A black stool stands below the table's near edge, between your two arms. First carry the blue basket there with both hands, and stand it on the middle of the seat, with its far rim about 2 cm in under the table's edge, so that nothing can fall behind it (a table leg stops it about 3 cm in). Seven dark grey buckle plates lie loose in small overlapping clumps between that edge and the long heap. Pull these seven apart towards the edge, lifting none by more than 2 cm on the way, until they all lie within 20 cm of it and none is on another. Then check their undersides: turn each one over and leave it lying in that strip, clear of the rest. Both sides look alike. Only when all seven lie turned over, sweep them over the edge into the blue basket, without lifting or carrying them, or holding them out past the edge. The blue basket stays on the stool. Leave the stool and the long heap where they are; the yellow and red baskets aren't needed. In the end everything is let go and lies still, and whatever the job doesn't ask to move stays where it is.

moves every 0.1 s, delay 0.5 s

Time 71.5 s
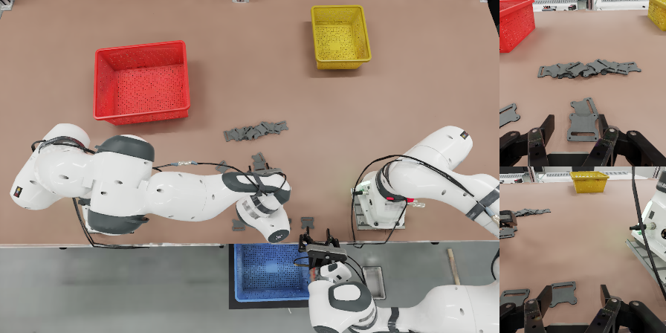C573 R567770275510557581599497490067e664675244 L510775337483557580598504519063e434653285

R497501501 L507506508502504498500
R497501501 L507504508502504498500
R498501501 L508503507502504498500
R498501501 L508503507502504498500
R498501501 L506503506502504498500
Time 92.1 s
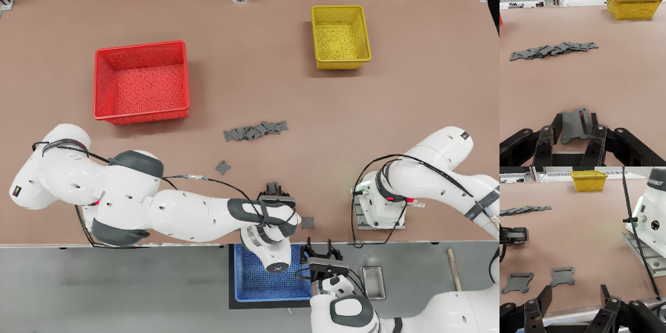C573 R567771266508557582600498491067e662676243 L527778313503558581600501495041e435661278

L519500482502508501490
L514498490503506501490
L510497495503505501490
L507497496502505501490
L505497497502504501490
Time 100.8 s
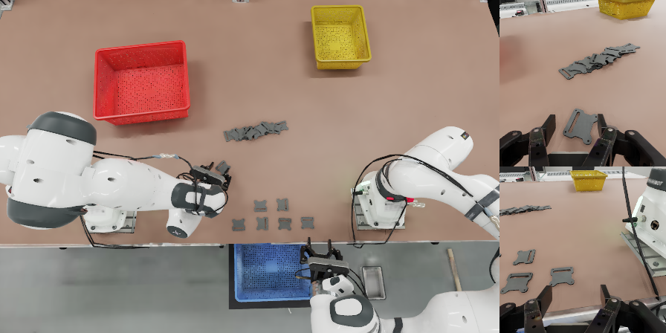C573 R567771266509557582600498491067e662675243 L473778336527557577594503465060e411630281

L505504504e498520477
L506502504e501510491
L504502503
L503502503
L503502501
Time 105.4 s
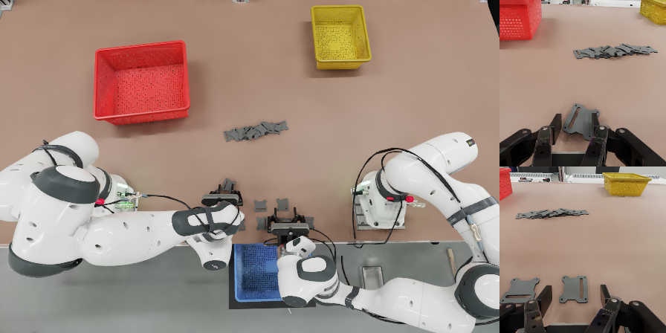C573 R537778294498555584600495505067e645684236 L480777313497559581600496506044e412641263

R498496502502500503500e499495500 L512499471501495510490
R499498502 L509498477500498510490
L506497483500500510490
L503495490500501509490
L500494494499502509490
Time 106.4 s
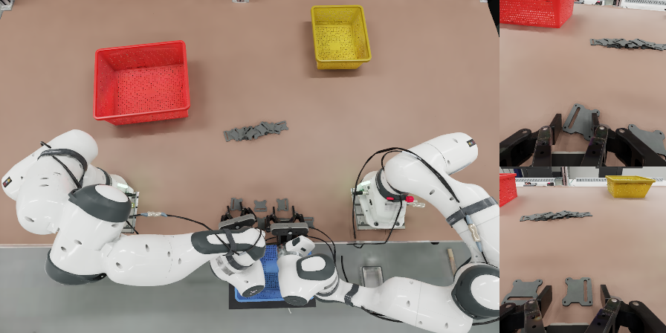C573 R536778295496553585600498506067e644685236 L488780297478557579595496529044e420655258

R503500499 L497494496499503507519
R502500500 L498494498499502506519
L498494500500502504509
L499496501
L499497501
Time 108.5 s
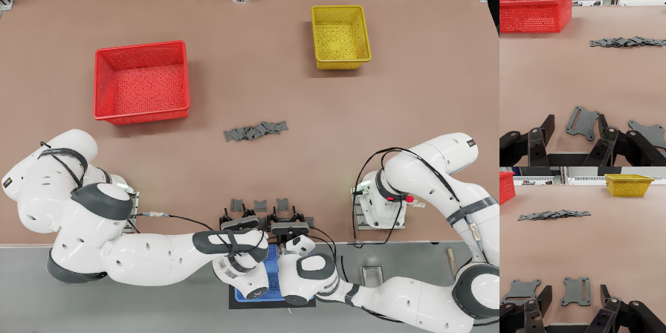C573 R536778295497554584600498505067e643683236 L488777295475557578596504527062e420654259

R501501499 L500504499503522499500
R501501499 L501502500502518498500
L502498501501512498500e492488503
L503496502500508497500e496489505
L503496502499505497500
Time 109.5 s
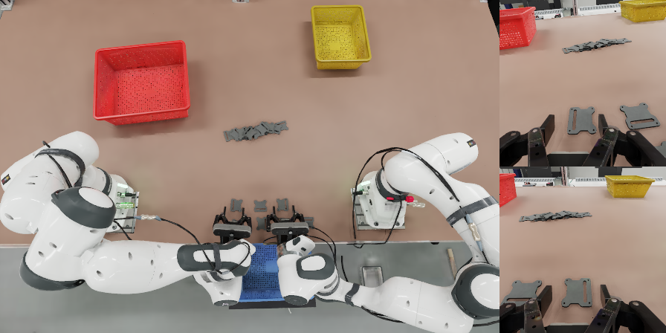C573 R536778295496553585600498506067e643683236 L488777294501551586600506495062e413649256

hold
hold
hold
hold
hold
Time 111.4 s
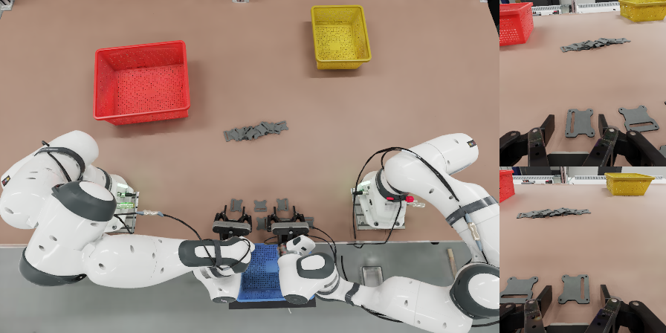C573 R537780296497554584600498506067e642682236 L489777295502553585600503495062e414647258

R495506497 L504510497
R495506497 L503510497
R496506497 L502509497
R496506497500499499460 L501507498501498500463
R496506497501499499460 L501503499501499500463
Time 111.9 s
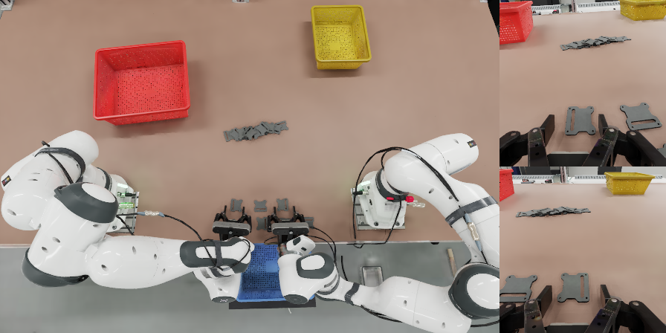C573 R537781295497554584600498505067e642682236 L488779295503553585600503495062e415649257

R497506497501499499460 L499502500500499501465
R500508499501500499475e497506499 L498504500500500501481
R500508500500500499482e497506499 L498503501500500501481
R500508500500500499482 L498503501500500501481
R500508500500500499482 L498503501
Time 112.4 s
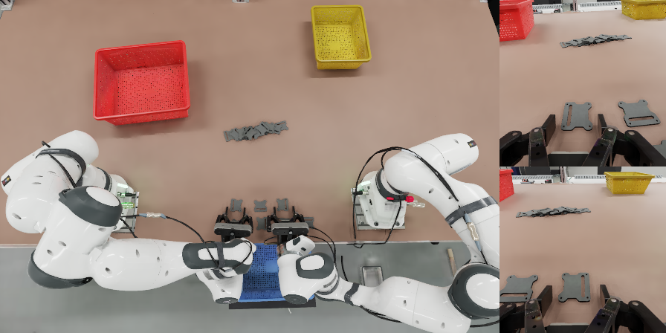C573 R536781295496554584600498506051e641682236 L490781294501552585600503497045e416651256

R500508500 L498503501
R500508500 L498503501
R500508500 L498503501
R500508500 L498503501
R500508500 L498503501
R500508500 L498503501
R500508500 L498503501
R500508500 L498503501
R500508500 L498503501
R500508500 L498503501
R500508500 L498503501
R500508500 L498503501
R500502500 L498497501499500501490
R500496500498500499490 L498491501498500501490
R500485500495500499490 L498481501494500501490
R500474501492500499490 L498470501491500502490
R501470502485500499490 L498466502484499502490
R506471503478500498490 L494465504479499503490
R512477503472501496490 L490468507474499503490
R517483504469501495490 L486472508471499503490
R519488503467501495490 L484476508470499503490
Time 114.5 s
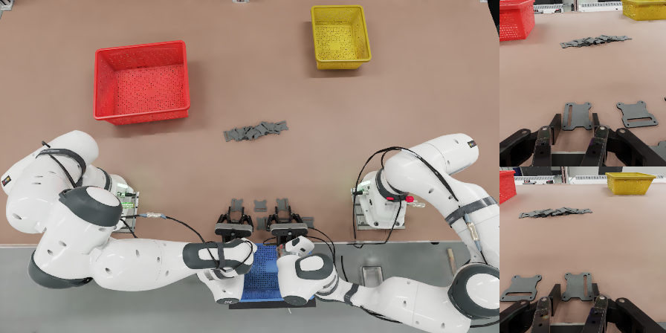C573 R535780295496554584600499506045e641681236 L491780294501553585600502497045e415650257

R519491502467501495490 L482479506470499503490
R519493501467501495490 L482482503470500503490
R517495500466500495490 L482484500470500502490
R516497499466500495490 L482485498471501501490
R515498499466500496490 L483485497471501501490
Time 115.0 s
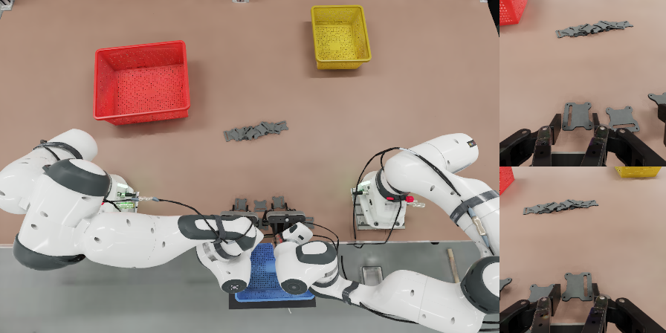C573 R531770296495573568600501506045e639666240 L494773295499575567600502500045e413637270

R514499497466500496490 L483485496471501501490
R514500496466500496490 L484485496471501500490
R513501494465500496490 L486486497472501499490
R512503493465500497490 L486487497472501499490
R511503492465500497490 L486488497473502498490
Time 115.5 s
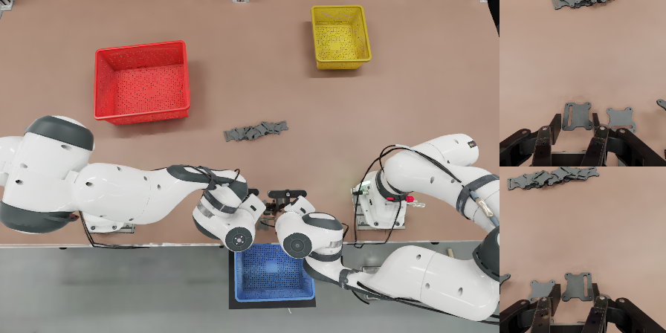C573 R532767298497592540600501506045e631643251 L494770297496593536600503502045e410627286

R511504491465500498490 L487488496473502498490
R510504490465500498490 L488489496474502498490
R508504489465500499490e465474583 L488490496474501498490
R507504488466500500490e467484569 L487491495474501498490
R506503486466499500490 L488492494473502499490
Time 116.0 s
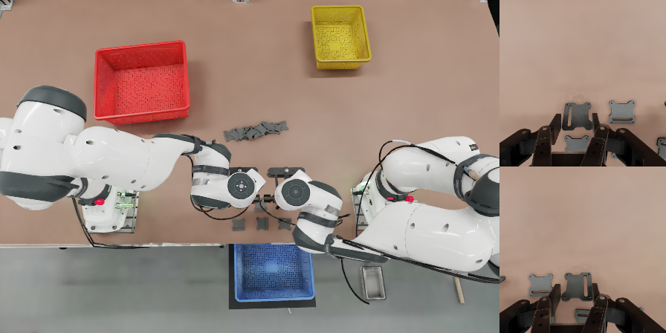C573 R533766300501600506600499505045e618625271 L493770297495600499600505504045e409623298

R503501485467499500490 L491493494473502499490
R498500487468499501490 L494496494473502499490
R496502490470499501490 L498500493473502498490e514513533
R496507494473499501490 L499503493473502498490e518518535
R498514498475499500490 L500505492472501498490
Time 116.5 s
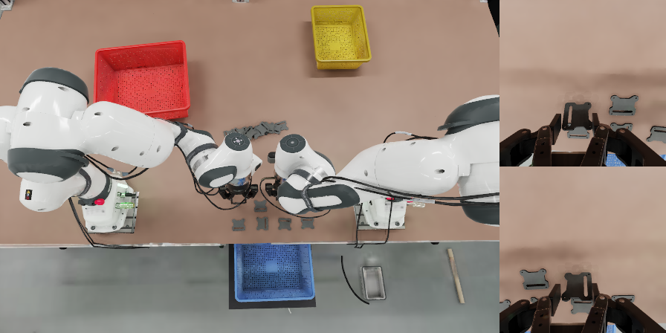C573 R536768301504595469600498504045e604616293 L491769298498594466600504506045e410623307

R499519499476498499490 L501505493472501497490
R498521500480498499490 L501504493476501497490
R497520500483498500490 L501502492480501497490
R496520499490498501490 L501502491487502498490
R495518497494498502490 L500501490492502498490
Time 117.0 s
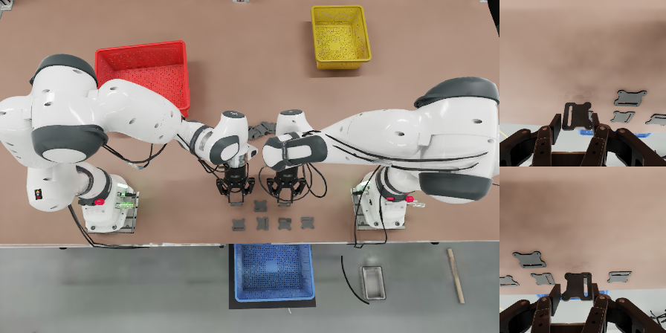C573 R536765298503576436600499504045e593619301 L490769297500579439600504506045e414627317

R494513495497499502490 L500498490496503498490
R494507494497499503490 L498497490498503498490
R494503495498499503490 L497496491498503498490
R494501496498500503490 L496496492498502498490
R495501497498500503535 L495496493498502499534
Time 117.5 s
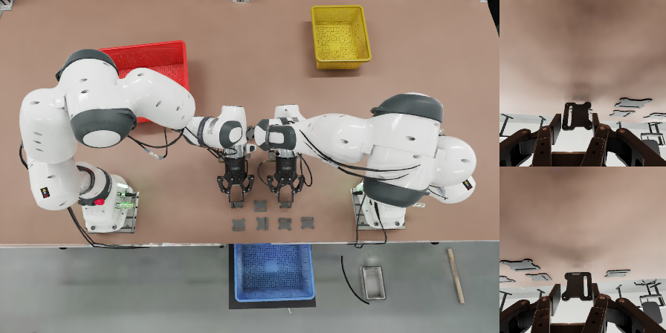C573 R538771300505560420600497504045e576631300 L491773298503561421600505507045e421635327

R495501497498500503535 L495496493499502499534
R497502498498500503535 L495496494499502499534
R498503499499500502525 L495496496499502499523
R500503501500500501514 L495497498499501500510
R500502501 L495497500
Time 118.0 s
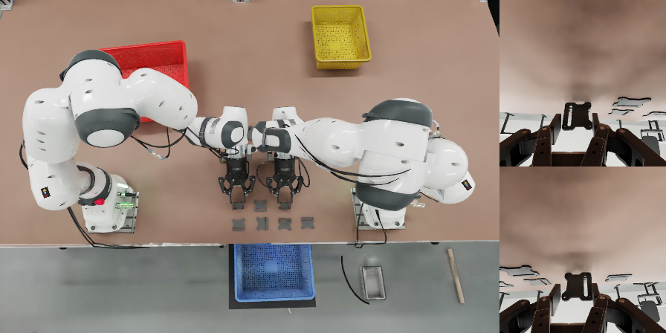C573 R537772299506560420600497505045e573634299 L491773297503560420600504507045e422637328

L496498501
L497498501
R500498499 L498498501
L499498500
R501499499 L499498500
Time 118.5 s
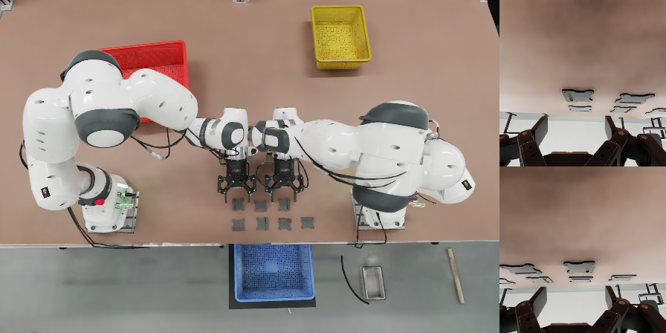C573 R536773299505558419600499505080e572635298 L491773295502559419600503505079e422637328

L499498500
L499498500
L499498500
L499498500
R502498498503500500500 L501497500504500500500
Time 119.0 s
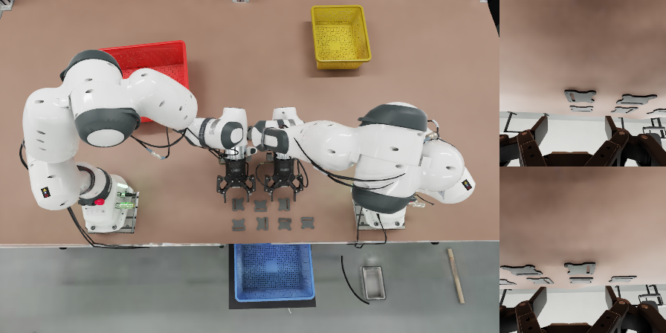C573 R536773299505559419600500505080e572635297 L490773296502559419600503505079e422636328

R504497497506500500500 L502497500507500500500
R508496494514500500500 L505496499515501501500
R511493490521501500500 L508497499523501502500
R513489483524502500500 L509498498528501503500
R516485478524502501500e576448501 L510498498530501503500
R519485476523502501500e575452513 L510500500531501503500
R523488479523502500500 L509502503531500503500
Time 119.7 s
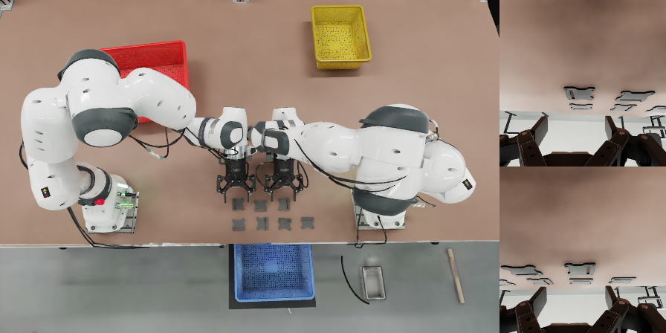C573 R536774300505563423600500507080e576633295 L491772296503561421600502505079e420634326

R525491482524501499496 L510503505531500502496
R524493484524501499500 L512504506531500502500
R522495484524501500494 L514503506530500501495
R520497484523500500500e538491497 L516503505530499500500
R519499486524500500500e541502470 L517502505530499500500
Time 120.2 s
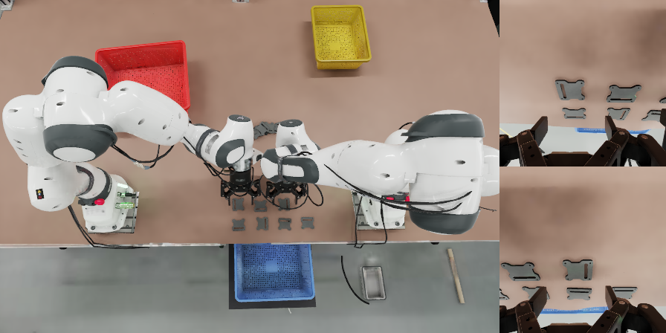C573 R537773296503585447600501506080e593623288 L495771294500582443600503504079e416628316

R517501491527499500500 L518501504530500500500
R514501499531499501500 L520500503529500499500
R511502506535499502500 L524500503529500499500
R510501510537499502500 L527502503530500499500
R509501511538499502500 L528505504530500500500
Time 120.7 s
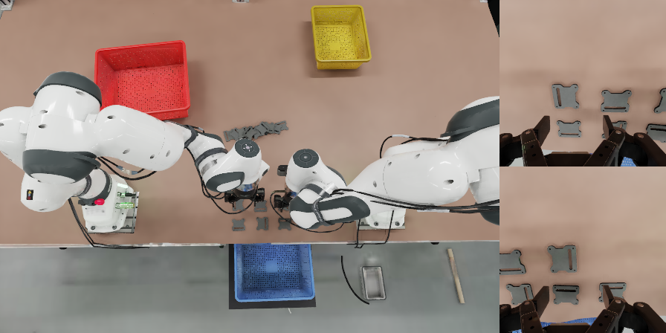C573 R545771288502597478600499504074e613616288 L498772294495598480600506504074e414626303

R506499510538499503496 L530507504531501500495e520529456
R504498508537499504500 L532508504532501500495
R503498507537499504494 L533507504532501500494
R502497506536499504500 L534505504533501499500
R502497505536499504500 L535504504533502498500
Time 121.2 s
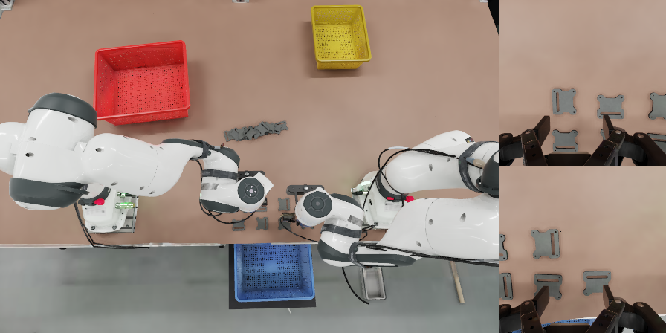C573 R552772282504600508600496504074e632624271 L499770294494599513600506506074e413627291

R501497504535499504500 L536503503534502498500
R500499503534499504500 L536504502534503498500
R499500502534499504500 L536505501534503497500
R497504504530498504500 L534509500530503496500
R493506505525498504500 L531511500525503496500
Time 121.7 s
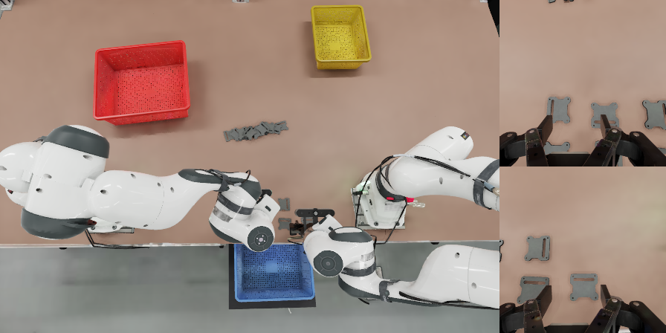C573 R558772279502590544600496503068e652643255 L503771295490588545599508507067e417636278

R490508507521498503500 L529510500521504496500
R489507508518499502500 L527507501519504496500
R490505507514500502500 L525503501516504495500
R491505506513500502500 L524502499515504495500
R492505505513499502500 L522502498514504495500
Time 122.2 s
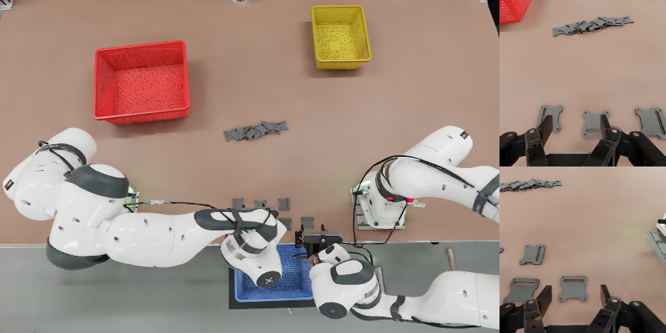C573 R562774277501572569600496503068e660658248 L506773295487571569599509509067e422649266

R493504504512499502500 L521501497513504495500
R492503504510499502500 L520500496511504495500
R491501504508499502500 L520499496510504495500
R491499505506498502500 L519497497509504495500
R492498505505499501500 L518496497508504495500
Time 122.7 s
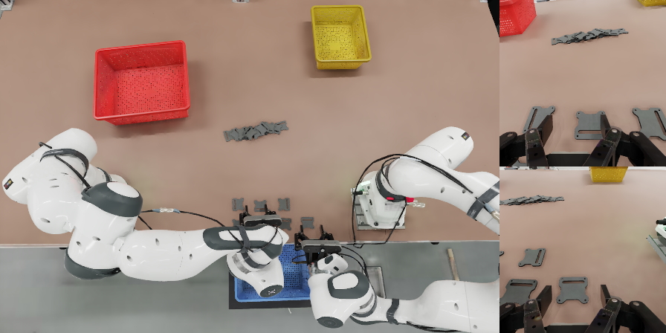C573 R562777278500560580600497502068e660669244 L509777297487560579599509510067e425660260

R493498505505499501500 L518495497507504495500
R493498505505499501500e496505497 L517495496507504495500
R494499504504499501500 L514497496506504496500
R496500502503499501500 L509500496505503497500
R497500501 L505501498503501498500
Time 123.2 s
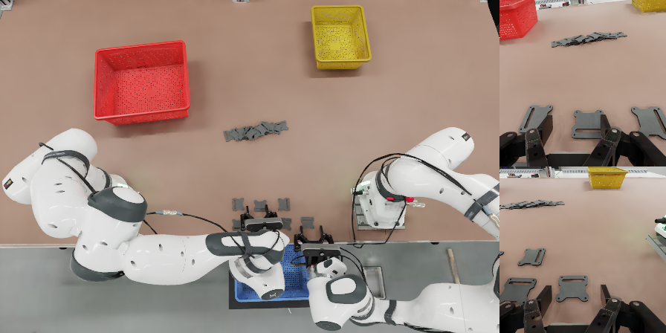C573 R562778277500557582600497502068e659673242 L509779297487557581599509510067e426665259

L502501501
L501500503
L500499503
L499499502
L498500500
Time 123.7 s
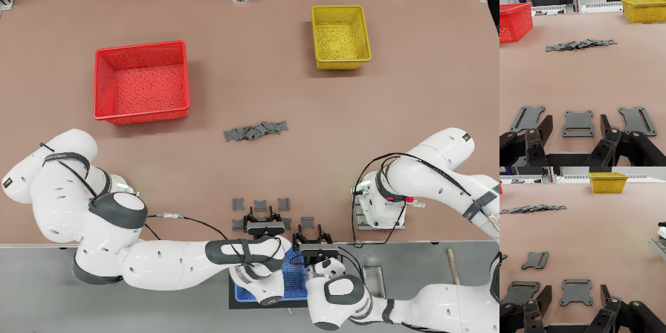C573 R560778279499554584600498503068e658674242 L513777295492552585600504507067e425667257

L497500499
L497501499
L497501499
L497500498
L497501498
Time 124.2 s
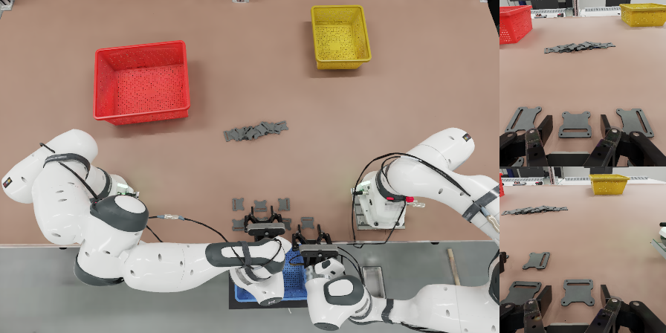C573 R560778279498553585600498503068e658674242 L514777296493551586600503507067e425669256

L497500498
L498500498
L498500499
L498500500
L498500501
L498501501
L498501501
hold
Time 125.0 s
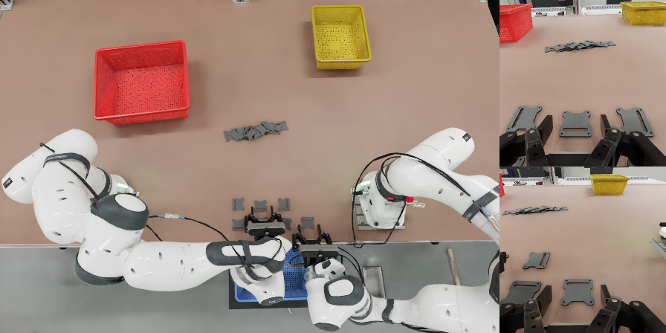C573 R560778278498553585600498503068e659674242 L514777296492552585600503507067e426668257

hold
hold
hold
hold
hold
hold
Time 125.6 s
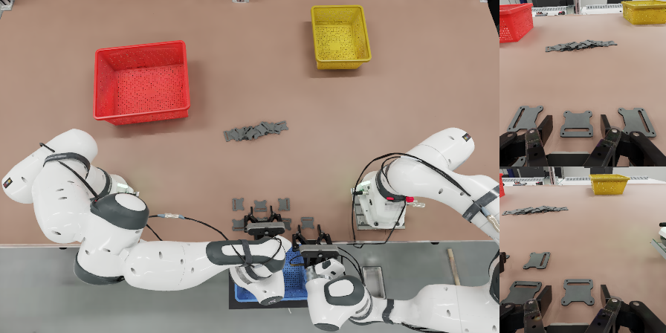C573 R560778278498553585600498503068e659674242 L514778296492552585600504508067e426668257

R501502501 L500502500
R501503500 L499503500
R501506499 L499506501
R501508498 L499508501
R501510498 L500509501
R501512497 L500510500
R500514497 L501510500
R499515497 L502511500
R498515496 L503512501
R496515496 L504512501
R495514496 L504511501
R494513495 L505510502
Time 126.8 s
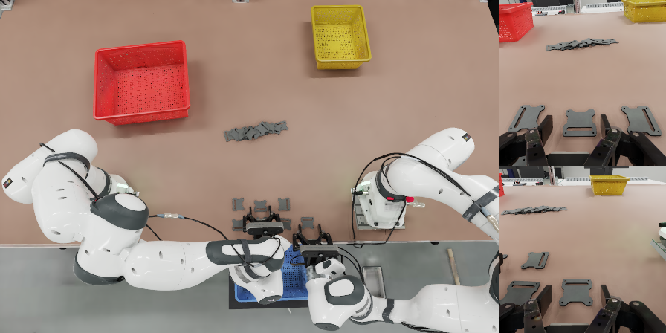C573 R560779279498552585600498503068e659675242 L512779296491552585600505507067e426668257

R494513495 L505510502
R494513495 L505509502
R494513495 L505509502
R495511496 L505508502
R496508497499501500460 L505506501500499498460
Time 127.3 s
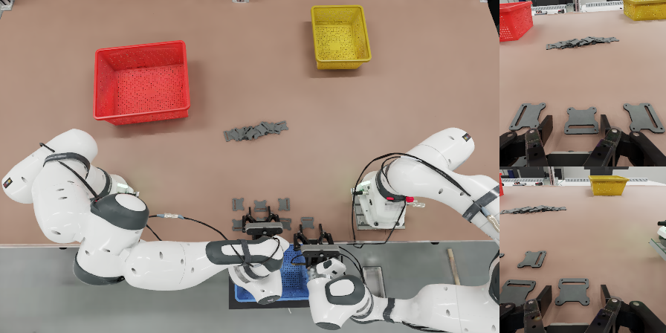C573 R561779279498552585600498503068e659675242 L512780296491553585600505507067e426668257

R498506497499500500460 L505505500500499499460
R499506497499500499460 L504505500500499500460
R499506496498499500474 L500507501500499501476
R499506496498499500477 L498507500500499501476
R499506496498499500477 L498507500500499501476
R499506496498499500477 L498507500
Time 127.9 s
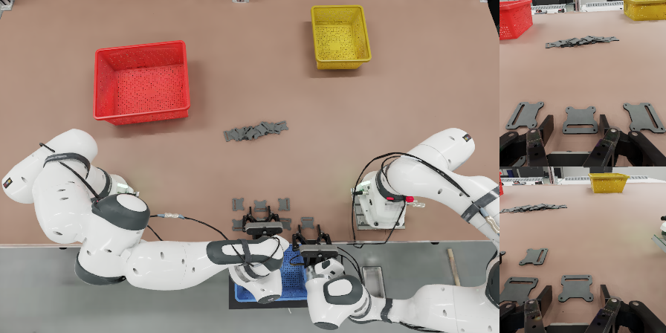C573 R560781279499552585600499502052e658676241 L513781296492553585600503507049e426669257

R499506496 L498507500
R499506496 L498507500
R499506496 L498507500
R499506496 L498507500
R499506496 L498507500
R499506496 L498507500
R499506496 L498507500
R499506496 L498507500
R499506496 L498507500
R499506496 L498507500
R499506496 L498507500
R499506496 L498507500
R499500496497499499490 L498501500499499501490
R499494497496499499490 L498495500497499500490
R499483497493499499490 L498484500494499500490
R500472498491500498490 L498473500492499499490
R504470501484500497490 L496469501485499499490
R509472503478500495490 L492468502479499500490
R515479505473499494490 L488471502473499501490
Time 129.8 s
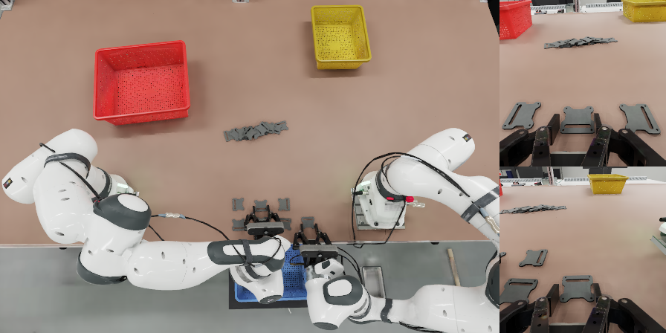C573 R560781279498552585600499503049e658675241 L514781296492552585600503507049e426669257

R520484507470500493490 L484475504471499502490
R522490508469500493490 L481479503469499502490
R523494508468500492490 L480483499469500502490
R523496507468500492490 L479486496469501501490
R523498506468499492490 L480487494469501501490
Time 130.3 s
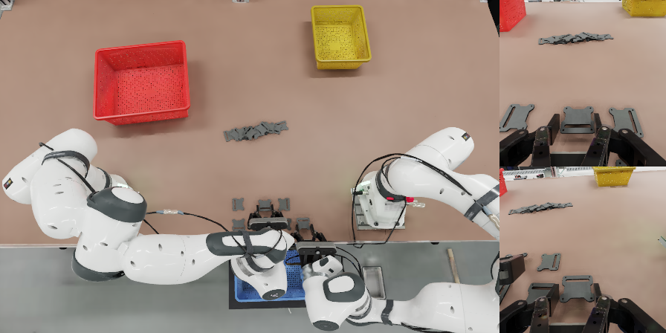C573 R554772277495564577600503504049e660669244 L518776297495564577600500507049e426661262

R523500505469499492490 L480487493470501501490
R524503504469499492490 L482487493470502501490
R525505503469499492490 L483487492470502500490
R525506502468498491490 L484487492470502500490
R525508501468498491490 L485488492471502499490
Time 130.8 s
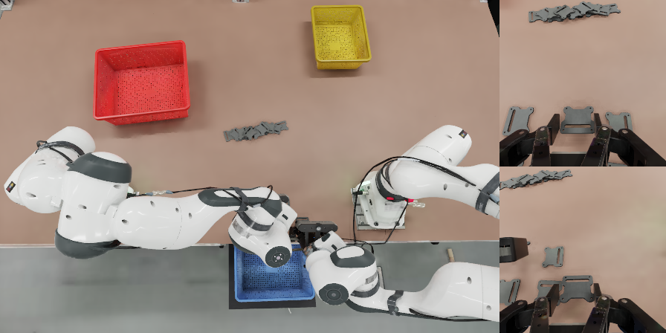C573 R553767278494585553600504504049e660652252 L518772299495585553600500508049e424645274

R524511500468498491490e450442558 L486488492471503499490
R524513498468498492490e445448560 L487489491471503498490
R523514498469498492490 L487489490471503498490
R522514497469498493490 L488489490472503498490
R522516495469498493490 L489490490472503497490
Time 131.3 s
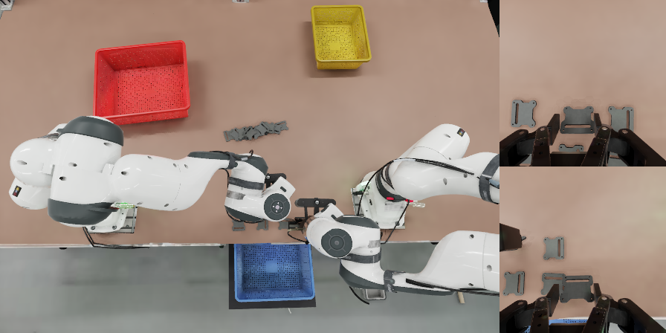C573 R552763281495598517600505503049e652631266 L517772300496599516600503509049e423636290

R522517493469497493490 L490490489472503497490
R521518493469497493490 L489490488472503498490
R520518492469498493490 L490492488472503499490
R519517490468498493490 L492495487472503499490
R516516488467498494490 L496498486471503498490e507516541
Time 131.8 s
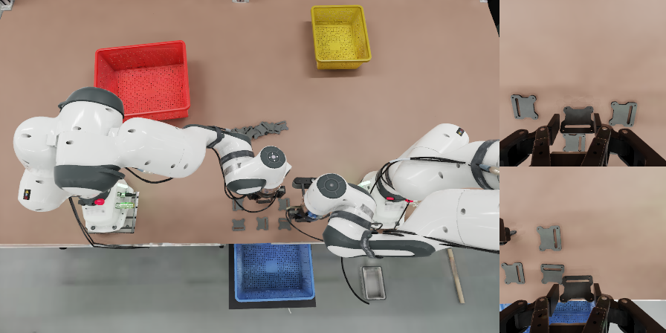C573 R552763282497598481600504503049e637618282 L517772300499598480600503508049e423634305

R513515484466499495490 L500500485471503498490e510522542
R510514482465498495490 L503500486470503497490
R510514481464498495490 L505500486469503497490
R510513480468497496490 L506498487473503496490
R510511480471497497490 L506497486478503496490
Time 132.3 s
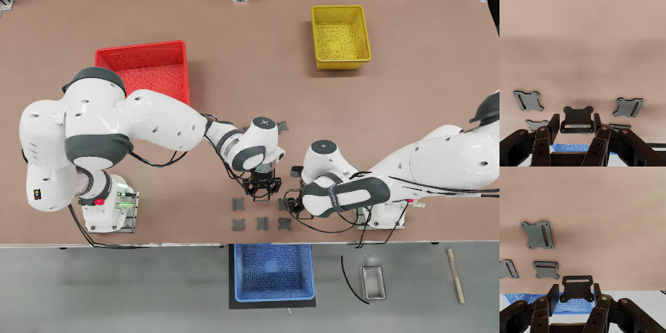C573 R554766285500589455600502504049e619612299 L514772300501588452600503508049e424636317

R512512479479496497490 L506497485485503497490
R513512479486495497490 L505498484491503497490
R514508480491495498490 L504497484494502497490
R516506482494494498490 L502497485496502498490
R517504484495494498490 L501497487497502498490
